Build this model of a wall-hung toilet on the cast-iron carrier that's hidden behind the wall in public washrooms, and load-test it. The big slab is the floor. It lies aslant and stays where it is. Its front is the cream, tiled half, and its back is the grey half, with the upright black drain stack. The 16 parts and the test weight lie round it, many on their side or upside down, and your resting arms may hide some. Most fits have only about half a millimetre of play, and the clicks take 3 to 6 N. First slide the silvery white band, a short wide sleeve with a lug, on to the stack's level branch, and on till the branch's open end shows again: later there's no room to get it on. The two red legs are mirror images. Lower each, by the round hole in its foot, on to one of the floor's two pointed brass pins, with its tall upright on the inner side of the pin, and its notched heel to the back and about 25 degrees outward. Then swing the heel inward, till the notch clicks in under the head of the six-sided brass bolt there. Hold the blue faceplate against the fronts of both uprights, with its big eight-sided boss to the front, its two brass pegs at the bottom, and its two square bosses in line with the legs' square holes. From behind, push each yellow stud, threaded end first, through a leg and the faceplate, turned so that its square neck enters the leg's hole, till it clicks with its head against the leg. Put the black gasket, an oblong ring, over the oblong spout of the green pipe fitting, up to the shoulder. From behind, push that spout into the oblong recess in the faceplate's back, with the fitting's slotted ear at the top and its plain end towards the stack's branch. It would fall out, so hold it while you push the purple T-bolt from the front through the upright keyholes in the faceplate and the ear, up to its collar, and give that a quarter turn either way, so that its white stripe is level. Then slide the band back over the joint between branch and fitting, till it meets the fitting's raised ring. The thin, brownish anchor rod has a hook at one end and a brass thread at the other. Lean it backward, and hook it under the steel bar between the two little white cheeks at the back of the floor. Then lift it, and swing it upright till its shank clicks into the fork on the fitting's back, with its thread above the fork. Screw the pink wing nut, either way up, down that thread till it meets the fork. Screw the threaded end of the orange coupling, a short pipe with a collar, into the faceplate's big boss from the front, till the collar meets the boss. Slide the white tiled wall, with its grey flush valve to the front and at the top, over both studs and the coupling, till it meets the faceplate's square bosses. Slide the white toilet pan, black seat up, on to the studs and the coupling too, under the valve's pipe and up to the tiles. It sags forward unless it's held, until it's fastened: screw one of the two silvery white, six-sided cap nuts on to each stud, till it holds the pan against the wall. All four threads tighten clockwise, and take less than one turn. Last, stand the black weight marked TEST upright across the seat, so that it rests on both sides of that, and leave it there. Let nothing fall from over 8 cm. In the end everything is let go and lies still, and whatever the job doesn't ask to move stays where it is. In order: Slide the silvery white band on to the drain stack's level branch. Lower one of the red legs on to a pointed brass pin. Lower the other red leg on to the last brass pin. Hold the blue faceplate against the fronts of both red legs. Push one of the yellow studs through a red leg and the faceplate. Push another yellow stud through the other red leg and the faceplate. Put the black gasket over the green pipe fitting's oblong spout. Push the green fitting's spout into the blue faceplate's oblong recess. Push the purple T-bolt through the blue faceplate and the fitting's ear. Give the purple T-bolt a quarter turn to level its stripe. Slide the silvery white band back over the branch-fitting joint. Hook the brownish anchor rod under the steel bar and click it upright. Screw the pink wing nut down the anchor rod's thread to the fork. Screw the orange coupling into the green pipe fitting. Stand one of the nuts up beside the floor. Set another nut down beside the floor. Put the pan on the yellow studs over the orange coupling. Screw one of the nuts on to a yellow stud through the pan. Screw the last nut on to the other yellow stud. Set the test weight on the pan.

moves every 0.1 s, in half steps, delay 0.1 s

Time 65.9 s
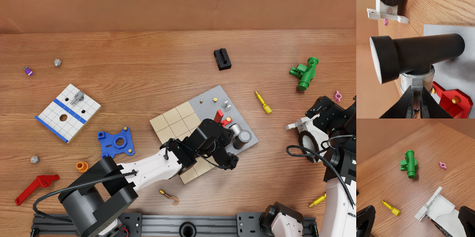C569 R603658317533559574583519448094 L540693313572555543451584475009

L493500510
L493502510500498500522
L493500510500496500522
L491502513501494502515
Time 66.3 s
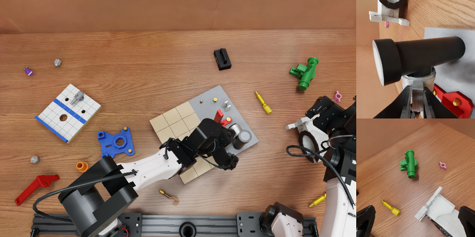C569 R603658317533559574583519448094 L541693312574554540452584475022

L484502523503490503500
L486502522503490503500
L485502520503490503500
L472492511503492503500
L460482498503492503500
L443470486503494503500
L433458482503494501500
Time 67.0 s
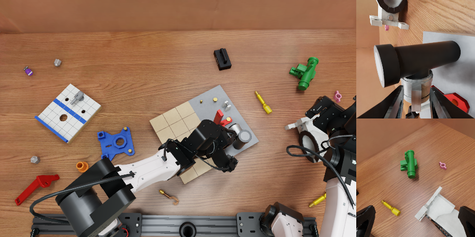C569 R603658317533559574583519448094 L539692310574555539452584475029

L448468493503494501500
L467484500503494501500
L479502503502496504500
L479508503501496506500
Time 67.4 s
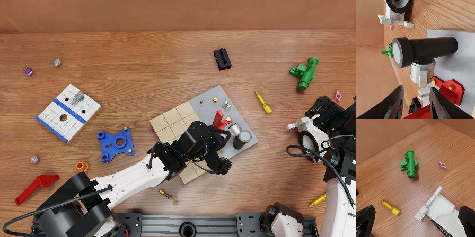C569 R603658317533559574583519448094 L534686308575553540453585475029

L480506505502496504500
L481504506502496504500
L485500507
L491498504
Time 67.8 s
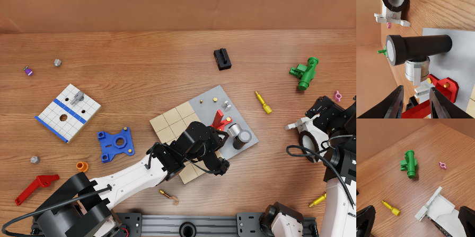C569 R603658317533559574583519448094 L532688308574554540452584474029

L493500503
L495502502
L497502503
hold
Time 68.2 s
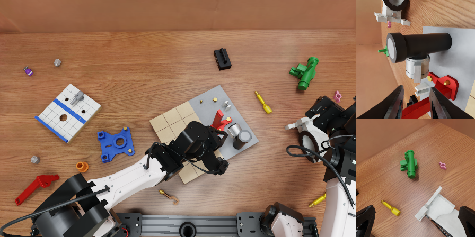C569 R603658317533559574583519448094 L532687308574554541452584475029

hold
hold
hold
hold
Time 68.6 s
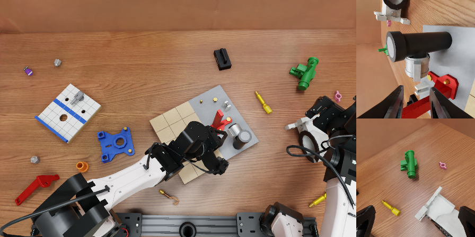C569 R603658317533559574583519448094 L531687308573554541452584475029

hold
L496490495491486500500
L490480492482474499500
L486464493476462495500
L489448496475456489500
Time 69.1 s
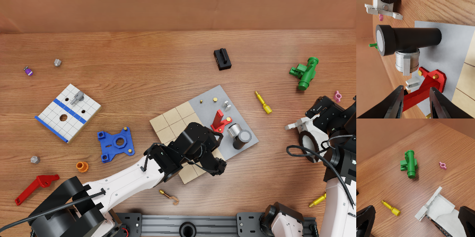C569 R603658317533559574583519448094 L527689307567561543450579465029

L490440502477452484500
L486438504478450481500
L481442502478450481500
L478444501478450479500
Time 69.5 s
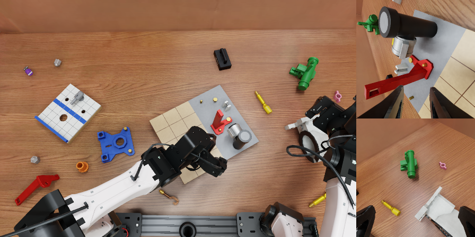C569 R603658317533559574583519448094 L521686305556567548460573444029

L473446499478450479500
L471446498478450479500
L467448500479448479500
L463448501480446476500
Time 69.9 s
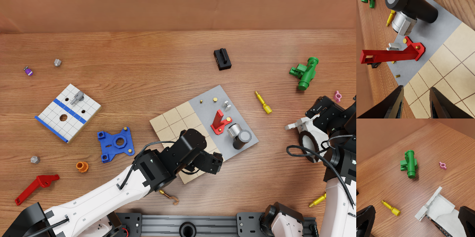C569 R603658317533559574583519448094 L512683303545573551478565427029

L458452499482446475500
L455454498483446477500
L453456499483448477505
L450456501485448476505
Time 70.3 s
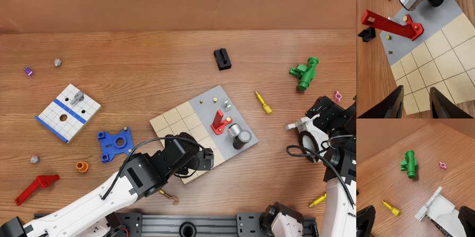C569 R603658317533559574583519448094 L502681300535578552500556417031

L445458501485446476500
L443460500485446476500
L443462500487446475500
L440464499487446475500
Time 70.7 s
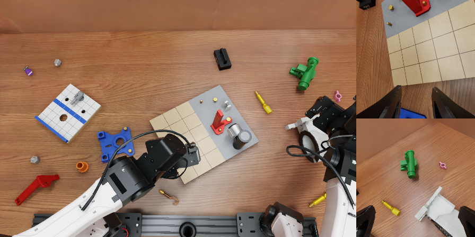C569 R603658317533559574583519448094 L489679297526582551525545415034

L437466498487446475500
L437468496487446475500
L438468495487448475500
L438470493487450475500
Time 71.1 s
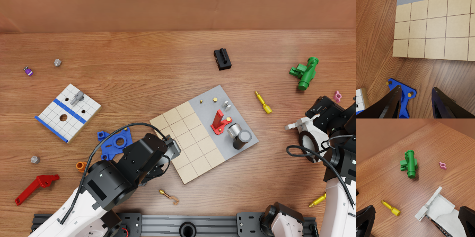C569 R603658317533559574583519448094 L475678294516585550551536422034

L438474493488452474500
L439476490488454474500
L440478488489456476505
L440480488487456477505
